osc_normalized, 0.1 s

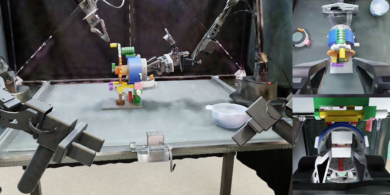R 68 -22 146, -2 99 -11, -100 -2 1, 36. L 65 123 262, 0 -58 -81, -100 -1 0, 44. Camera -1022 106 369, 95 -11 -30, -12 -99 0

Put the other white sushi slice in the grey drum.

[0.003, 0.002, 0.011, 0.000, 0.000, 0.000, -0.67, 0.000, 0.000, 0.000, 0.000, 0.000, 0.000, -0.45]
